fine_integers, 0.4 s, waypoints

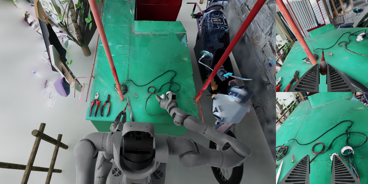R 450 -159 124, 73 25 -63, 9 -96 -28, 65. L 302 127 98, 94 -17 -28, -27 -90 -35, 19. Camera -158 -4 1291, 48 2 -88, 5 -100 1
44969,-15915,12416,-25967,425,-11631,6497,30177,12717,9805,-23352,6609,-18128,1919

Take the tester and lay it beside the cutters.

50028,-20957,11325,-28982,-4620,-11068,6572,31358,18786,6156,-26369,1679,-16739,0
